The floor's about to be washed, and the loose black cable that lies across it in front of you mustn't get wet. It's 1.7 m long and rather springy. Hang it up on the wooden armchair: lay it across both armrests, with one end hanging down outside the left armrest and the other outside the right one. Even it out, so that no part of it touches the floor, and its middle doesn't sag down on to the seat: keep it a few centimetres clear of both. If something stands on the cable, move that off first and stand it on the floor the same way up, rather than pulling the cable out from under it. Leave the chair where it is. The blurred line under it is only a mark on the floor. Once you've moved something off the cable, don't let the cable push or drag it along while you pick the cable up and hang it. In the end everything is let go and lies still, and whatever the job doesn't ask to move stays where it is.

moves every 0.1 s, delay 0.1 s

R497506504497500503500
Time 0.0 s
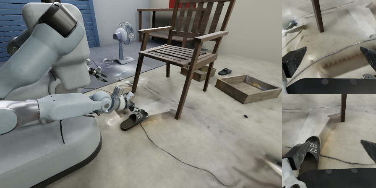C533 R497637419564557552565497424102e389563320 L420641530577560521527499404102e295553471

R494511508495500506500
R491514517493500509500
R489518520491501512500e520527514
R488518524491501512500e525532518
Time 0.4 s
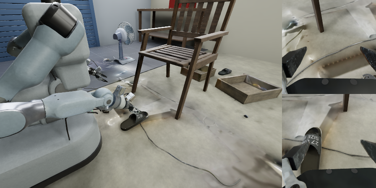C533 R494644421556569545565497424102e394568322 L420641530577560521527499404102e295553471

R488518525490499512500
R488520525490500513500
R486526520486497513500e640513493
R484528521485497513500e618514518
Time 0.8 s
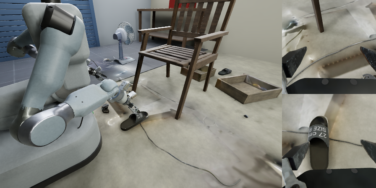C533 R488651430543583535563500422102e420577322 L420641530577560521527499404102e295553471

R488526519486497512500e591513532
R497513515492498506500
R500510511494499504500
R493513510494500507500e529505522
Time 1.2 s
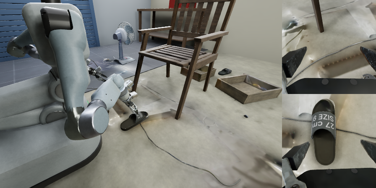C533 R484660436529593522564498424102e451582330 L420641530577560521527499404102e295553471

R496511511495500506500e529504522
R499508509496499504500
R499506506497499502500
R499505504498500502500e518498511
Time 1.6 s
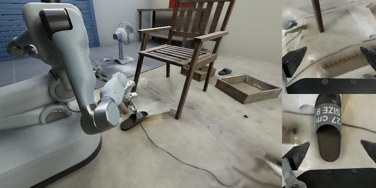C533 R481664439521597515565498424102e459584337 L420641530577560521527499404102e295553471

R497506504497500503500e523495511
R501505503497500502500
R500505505497500502500
R498506505497500503500e518497512
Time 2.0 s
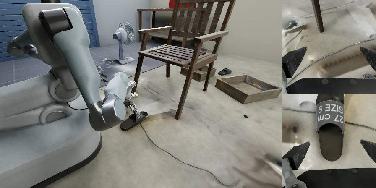C533 R480666441517598512565498424102e465583341 L420641530577560521527499404102e295553471

R498504504e524492509
R504501500
hold
hold
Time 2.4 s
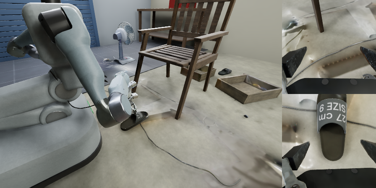C533 R480668442515598510565498424102e470582344 L420641530577560521527499404102e295553471

hold
R499515499
R498530497500502500500
R496530495
R494531495e512496506
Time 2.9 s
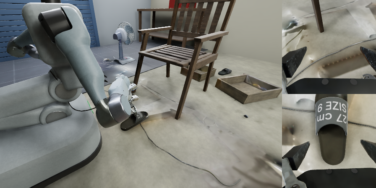C533 R480674442516598510564498423102e470583345 L420641530577560521527499404102e295553471

R496531498e516494509
R501529496499500500500
R501517497
R500513499
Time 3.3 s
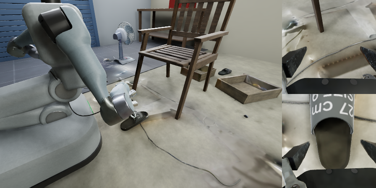C533 R479685441515598510563498422102e473582347 L420641530577560521527499404102e295553471

R499514501e510497508
R499515500e512496509
R502511500
R502509499
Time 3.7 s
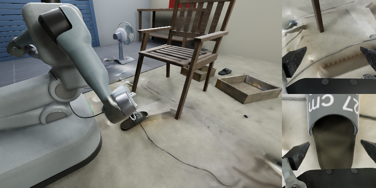C533 R479691441514598510563499422102e475582350 L420641530577560521527499404102e295553471

R499508501
R499507501
R499507501e507498506
R499508500e508497507
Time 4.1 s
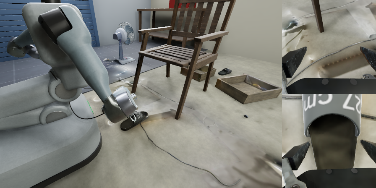C533 R479694440514598510563499422102e476582351 L420641530577560521527499404102e295553471

R501505500
hold
R499500502
R499499502
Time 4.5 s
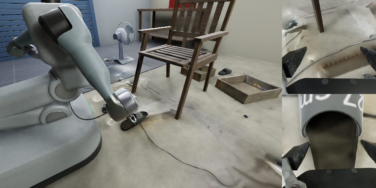C533 R479695440515598509563498422102e478581352 L420641530577560521527499404102e295553471

R500499502
hold
hold
hold
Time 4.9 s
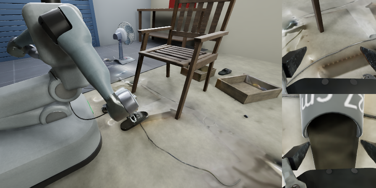C533 R479695440515598510563498422102e478581352 L420641530577560521527499404102e295553471

hold
R499500500500500500460
R500500500500500500460
R500500500500500500460
R500501500500500500460
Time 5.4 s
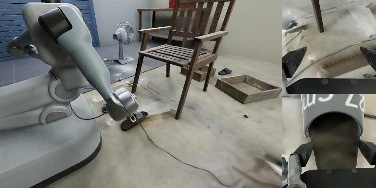C533 R479695441515598510563498422085e478581352 L420641530577560521527499404102e295553471

R500501500500500500460
R500501500500500500460
R500489500
R500478500
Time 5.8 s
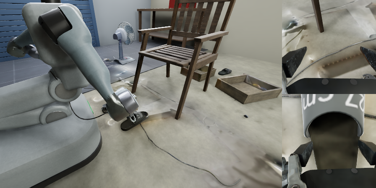C533 R479695440515598509563498422085e478581352 L420641530577560521527499404102e295553471

R512471509
R525470519
R534480525
R535492525e518493521
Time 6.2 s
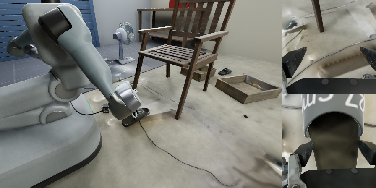C533 R483685444514599509563498423085e481579353 L420641530577560521527499404102e295553471

R530499521e518492522
R533499519
R532500520
R530500519
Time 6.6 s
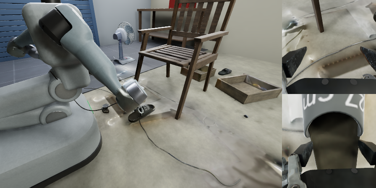C533 R495684453514599510563499423085e487577361 L420641530577560521527499404102e295553471

R531499520e516490524
R533499521e518487526
R533499519
R532500518
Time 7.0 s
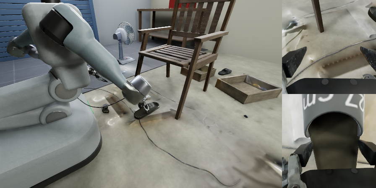C533 R506684462514598510563499422085e492574371 L420641530577560521527499404102e295553471

R531500519
R531499519e514485527
R528506516e512485528
R525512512
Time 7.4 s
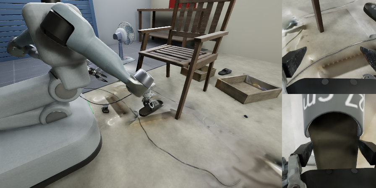C533 R516685470513599510563500422085e495571381 L420641530577560521527499404102e295553471

R519515507
R515513504
R510506502e506490514
R506506500e507489511
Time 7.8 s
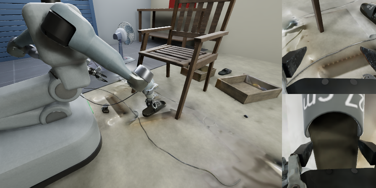C533 R522690473514599510563499422085e496569389 L420641530577560521527499404102e295553471

R506508499
R503509498
R501509498
R500509499
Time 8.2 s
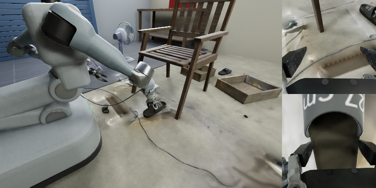C533 R524692474515598510563498422085e497567392 L420641530577560521527499404102e295553471

R499509499e502495509
R500509498e503494509
R504505498
R504501498
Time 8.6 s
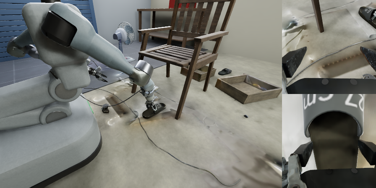C533 R523696474514599510563499422085e497567395 L420641530577560521527499404102e295553471

R503501497
R502501498
R502501498
R502501497
R502501498
R502501498
R501501498
R501501498
R501501498
R501501498
hold
R500500499500500500517 L500500500500500500460
R500499499500500500518 L499499500500500500460
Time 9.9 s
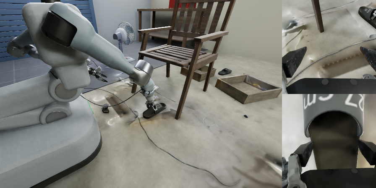C533 R523696474514598510563499422086e497566396 L420641530577560521527499404097e295553471

R500499499500500500515 L499499500500500500460
R497498502500500500506 L499499500500500500478
R496485504e510488498 L502503499501503502490
R495473505e515482492 L504507499502506505500
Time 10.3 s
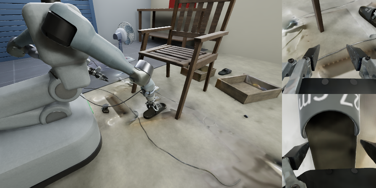C533 R524695472515598509562497422101e498565394 L420641530577560521526500403053e295553472

R499463505 L508511500502508507500
R497460503 L510515500502509508500
R495462503 L511515500502509508500
R495472497500491501500 L509512500503509508500
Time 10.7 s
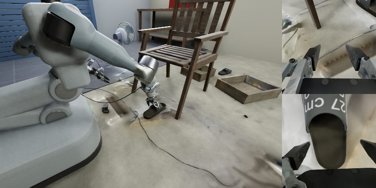C533 R525683470516598508562496422101e504559389 L423646530572568514515505401051e297554481

R495482489498483502500 L507510500503509509500
R497491477496481502500e516471492 L506510499502510509500
R499495472496481501500e516469494 L507509499503510508500
R500496469495480500500 L507511501503510509500
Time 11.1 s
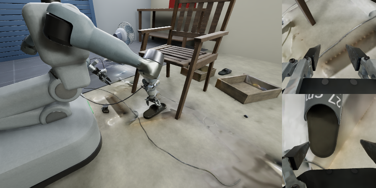C533 R525677462513599507577494437101e509550383 L426650530565576508500510400051e301555493

R498498468494481501500 L508512499502510509500
R496498469495481501500 L509511501503510509500
R497498470495481501500e510472499 L508512500503510509500
R497498468495482502500e510469504 L508512500503510508500
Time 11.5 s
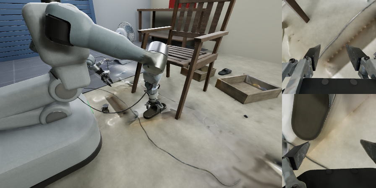C533 R525678448512599502591490461101e513542379 L428655529554584502485513402051e307556505

R501497469495481501500 L508512500503510509500
R499498468495481501500 L508512500503510509500e524501530
R497499467495481501500 L510511501503510508500e525502528
R497498468495482501500e505474509 L507513501503510509500
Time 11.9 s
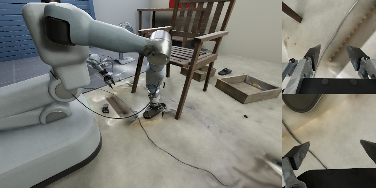C533 R527678434511599498599489488101e516532379 L431660529544590499469514406051e316557516

R497498468495482501500e505472514 L508513501502510509500
R500498467494480500500 L509512501503510509500
R498499466494481501500 L508512502503509509500
R496499467494482502500 L509512500502510509500
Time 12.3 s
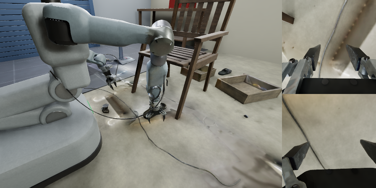C533 R527678420512599494598489516101e517523382 L434665529531595498454513412051e327560524

R497499467495482501500e501482515 L509512501503510509500
R498499468495482501500e500483517 L509512502503509508500
R498498465493481501500 L509512500503509509500
R498499465494482501500 L508512501503510509500
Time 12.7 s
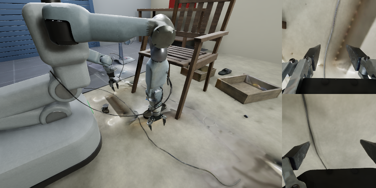C533 R528678407514598490590491542101e517518385 L437670529518598498441509420051e339564529

R496499469495483501500 L509511500502509508500
R496499480496489501500 L505508502502505505500
R496499485497491501500 L504506501502504504500e514510497
R497499487498490501500 L502507501501505505500e514511495
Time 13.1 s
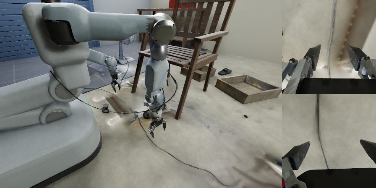C533 R528678395516598486580495560101e517515387 L439674530508600500432506427051e349567531

R496499484497491501500 L505506499500505504500
R497499488498493501500 L504504503501503504500
R497499495499496501500 L502504501501502503500
R497499496499497501500 L502503500501502502500e505508494
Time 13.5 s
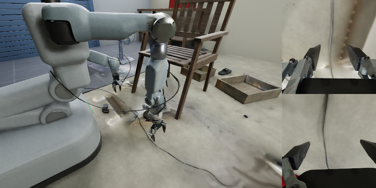C533 R528678389517597485572498569101e517515387 L441676530502600501427502431051e354570530

R497500496499496501500 L500503500501502502500e503509493
R497500495499496501500 L502503498500502501500
R496499495499496501500 L501503500500502502500
R496499495499496500500 L501503501
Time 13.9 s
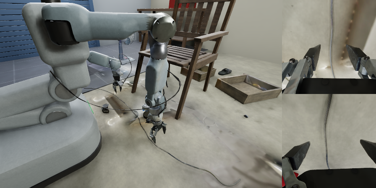C533 R529678386518597485569499573101e517514388 L441677529500600502425501434051e356572529

R497499497499496500500 L502503501501502502500
R497500499 Le502506495
R496500502 Le499505495
R496500503
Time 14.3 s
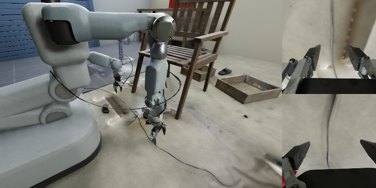C533 R529678384519597484566500576101e517514388 L442677530497600503423500436051e358573528

R496499503
R496499503
R498500502
hold
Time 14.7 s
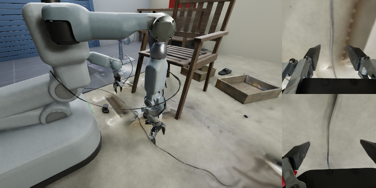C533 R528678385518597484565500576101e517514389 L442678529497600503424500436051e358574527

hold
R496511499500506500460 L500515500500501500481
R494520496500511500460 L500527500500503500481
R493522493500511501460 L497530498499503500487
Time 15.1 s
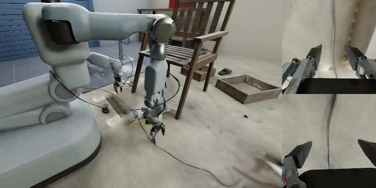C533 R527680385517597484569500572085e517516388 L442681530498600503423501437041e359575526

R497520493500507500460 L497525499
R499518497500504500463 L497520500500501501500e503512487
R499515497500503500475 L499516499e503512486
R499512498500502500489 L499513498
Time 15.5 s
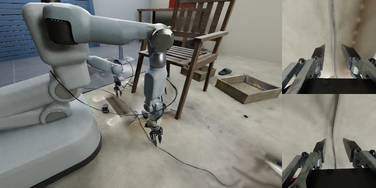C533 R526687383516597482576500565033e517524387 L442690530498600503421500439033e361579522

R499510499 L499510500
R499509499 L500508500
R499508499500501500500 L500507499
R498508498 L500507500500501500500
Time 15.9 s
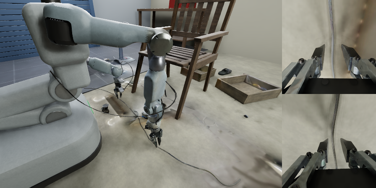C533 R526691383515597482577500564027e516527387 L442694530498600503421500439033e362581520

R499508499500501500500 L500508500e501507490
R499506499 L500507500e501508490
R499504500 L500504497
R499502500
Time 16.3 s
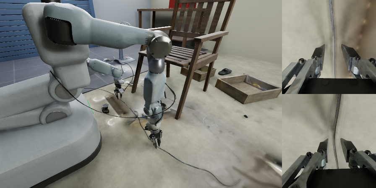C533 R525693383515597482578500563027e516530387 L442697530498600503420500440033e362583517

hold
hold
R500501500500501500474 L499501499500500500467
R500501500500501500474 L499501499500500500467
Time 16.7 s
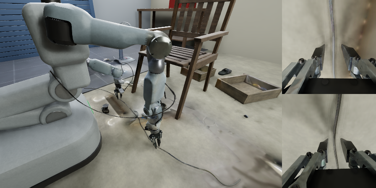C533 R525693383515597482578500563022e516530387 L442697530498600503420500440028e362583517

R500501499500500500484 L500501500500500500478
hold
hold
hold
R501490499501500498497 L500490500502500498497
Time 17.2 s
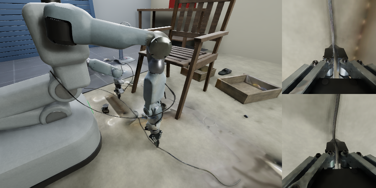C533 R525694383515597482578500563005e516529386 L441697530498600503420500440004e362583517

R501480499503500496497 L500480500503500496497
R502466500505500494497 L502466501505501493497
R503458502507500493497 L505458502506501491497
R506455507508500492497 L507455503507501489497e465493495
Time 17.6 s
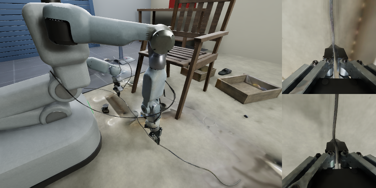C533 R527684384522597488577490563005e517522382 L441688530504600508421508440004e355580518

R508456510509500491497 L508456505508500488497e466496489
R509457513510499491497 L507457504507499488497
R509458513510499492497 L507457506508500489497
R508465511508500493497 L507463505507500491497
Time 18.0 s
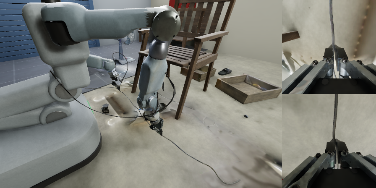C533 R531667388535594501574472561005e517509371 L444671534520596520424527441004e342577517

R507472508506500494497 L506470503505500492497e482503483
R502485504503500497497e499488499 L503484501502500496497e489507482
R500494500e500494505 L500495497
hold
